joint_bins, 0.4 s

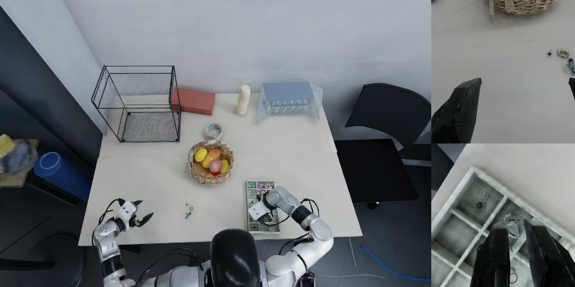R joints -64 -72 66 -2 21 -5 73, 219 -132 55, -25 40 -88, 86 51 -1, 12. L joints 12 75 30 13 -48 12 -71, 249 304 144, 61 -61 -50, -70 -71 1, 63. Camera 23 56 1056, 48 -3 -88, -4 -100 1

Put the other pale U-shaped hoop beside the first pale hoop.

133 134 131 137 123 122 123 0 128 128 128 128 128 128 128 200
